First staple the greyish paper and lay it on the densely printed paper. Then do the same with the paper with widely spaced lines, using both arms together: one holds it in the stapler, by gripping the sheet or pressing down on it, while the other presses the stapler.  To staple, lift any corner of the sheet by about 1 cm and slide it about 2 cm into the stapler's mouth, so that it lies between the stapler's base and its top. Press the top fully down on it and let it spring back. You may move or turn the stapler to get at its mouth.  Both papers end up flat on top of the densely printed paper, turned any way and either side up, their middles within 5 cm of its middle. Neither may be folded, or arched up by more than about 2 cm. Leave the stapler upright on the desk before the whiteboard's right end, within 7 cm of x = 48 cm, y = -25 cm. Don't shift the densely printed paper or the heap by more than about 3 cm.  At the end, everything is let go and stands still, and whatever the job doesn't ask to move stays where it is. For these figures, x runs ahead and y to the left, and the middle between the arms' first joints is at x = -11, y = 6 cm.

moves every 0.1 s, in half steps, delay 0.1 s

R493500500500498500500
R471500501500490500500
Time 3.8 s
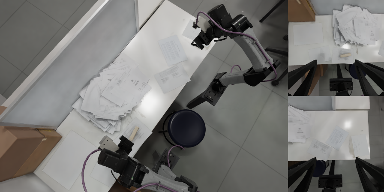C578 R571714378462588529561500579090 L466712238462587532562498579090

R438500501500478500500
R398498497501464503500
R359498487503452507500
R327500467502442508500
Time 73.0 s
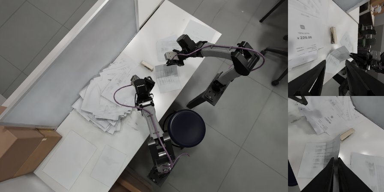C578 R537765361432571481474501597008 L506754331515565574543428554050

R508424503 L477442446509486501519
R511424505 L478440441509486501519
R517424518497502498493 L478446430506484501523
R520426529498504499493 L477444431506486501514
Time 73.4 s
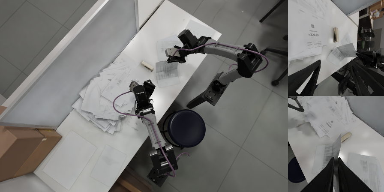C578 R538754362433572482475502597008 L505750322511564576540427556074

R529448540498508499493 L482454446506488501513
R532462546496510500493 L486468458503490499507
R535474553497510501493 L492480471500494500505
R534478562496510502493 L496484481
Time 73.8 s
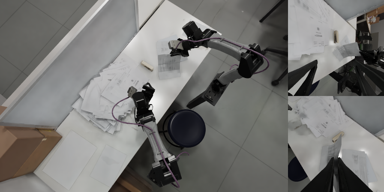C578 R542748371432573487483501598008 L502745316507562578538426556087

R531484564496510502493 L496482483
R528490567496510502493 L495482485
R522500563496506502493 L495482485
R516506562498504503493 L495480485
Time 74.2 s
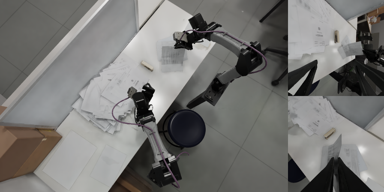C578 R548747383432573494492501600008 L502746315507563578538427556087

R508518559 L496482488
R502528558 L497488493
R493536560499496506493 L499498497
R489540562500494507493 L501504498
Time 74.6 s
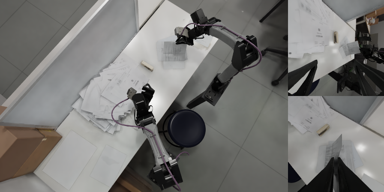C578 R551753392433574494495503600008 L502743314506562578538426556087

R486542564503494507493 L501504498
R486540564505494508493
R486542564505496508493
R487544563504496509493
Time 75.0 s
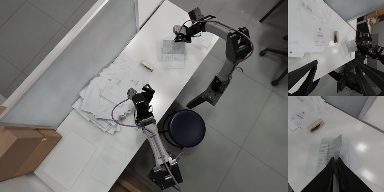C578 R551762401433574493495505600008 L502743313506562578537426556087

R486546564504496509493
R486548564504496509493
R486548560505496508493
R488544554503496507493
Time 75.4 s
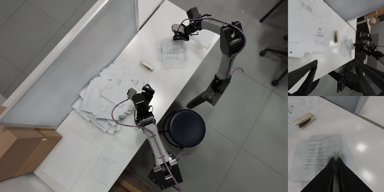C578 R550771409433574494495504600008 L502743313506562578537426556087

R489526536503496507493
R490522531502496508493
R491520525500496507493
R490524527500496507493
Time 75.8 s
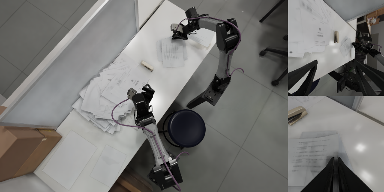C578 R550778415433574494495503600008 L502743313506562578537426556087

R493520519499498506493
R493516515499498506493
R493510515499498506493
R494512517499498506493
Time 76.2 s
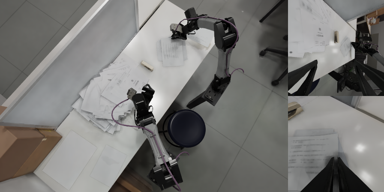C578 R550783418432573494494502600008 L502743313506562578537426556087

R495514516
R494514513
R493512512
R493512512
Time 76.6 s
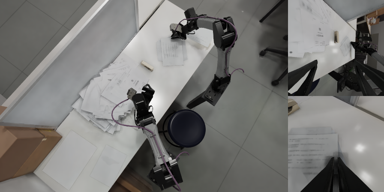C578 R550785420432573495494502600008 L502743313506562578537426556087

R494508510
R496504507
R495500504
R495498504
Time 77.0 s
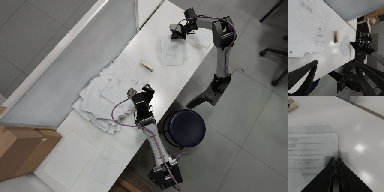C578 R549786421432573495494502600008 L502743313506562578537426556087

R495498504
R495500504
R496500502498498503527
R498502499497498501527
R499502497497498501520
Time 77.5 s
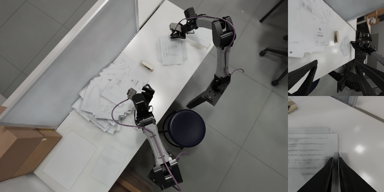C578 R549786422430572495494501600023 L502743313506562578537426556087

hold
R500502496
R502502497
hold
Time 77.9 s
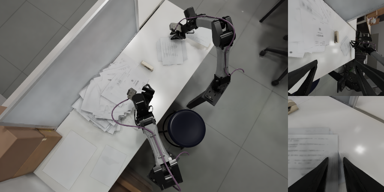C578 R548786422430571494493502600033 L502743313506562578537426556087

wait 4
R500492500501504498500
R500482500
R494466494499512497500
R488450485500518496500
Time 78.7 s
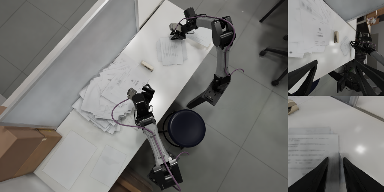C578 R549786422430571493493503600033 L502743313506562578537426556087

R474448467501524494505
R457450452506526494505
R441456447508526495507
R442466449508530495500
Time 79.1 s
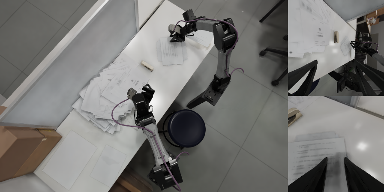C578 R545782414432573496502507600039 L502743313506562578537426556087

R446468459510534495506
R448466463510536495500
R447462464512536496506
R446460466513538499500
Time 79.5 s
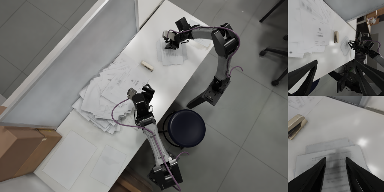C578 R537782402436577501512508599046 L502743313506562578537426556087

R450462464513538499506
R450464464512540500500
R450462464512540500505
R450462464512540500500
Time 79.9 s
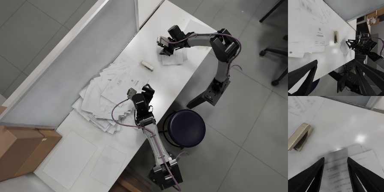C578 R528780392440580509523507597053 L502743313506562578537426556087

R451460462511540502506
R452458463511540502505
R452456463512540503506
R449452465512540503500
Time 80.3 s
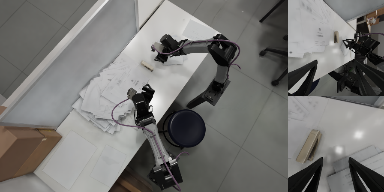C578 R520780381446583516535505594060 L502743313506562578537426556087

R461450487512534507500
R463454491512532507500
R473464490510532504500
R471466486510530504500
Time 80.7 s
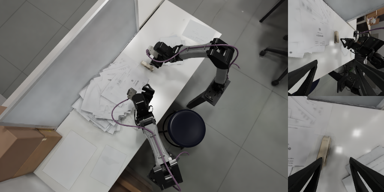C578 R513777374449583523545503589063 L502743313506562578537426556087

R474472489510522504500
R483482494508520503507
R488490500507520500507
R487488499507520500500
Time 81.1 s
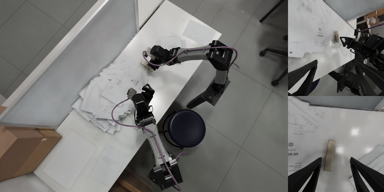C578 R510775370451583527551503586067 L502743313506562578537426556087

R481484493508516503500
R483482494508516503500
R487484501510514504500
R487484501510514504500
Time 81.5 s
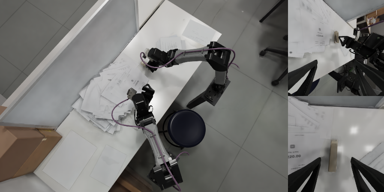C578 R508775367453584528554502584069 L502743313506562578537426556087

R488486500510514504500
R486484500510512504500
R488484504508510505500
R492484509508510505500
